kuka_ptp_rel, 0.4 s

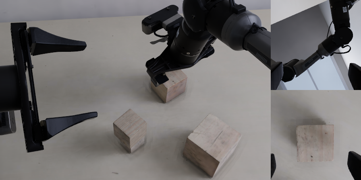R joints 23 127 -105 3 60 -10, 458 -94 100, 22 13 -97, 54 -84 1, 96. L joints -6 75 -51 -83 65 -47, 265 74 320, 27 -93 -24, 88 14 45, 90. Camera -18 12 686, 59 -3 -81, -5 -100 0

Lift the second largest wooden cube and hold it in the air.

R: PTP_REL {A1 -0.11, A2 0.11, A3 0.25, A4 0.00, A5 -0.29, A6 -0.15}
R: GRIP(95.8)
L: GRIP(89.8)
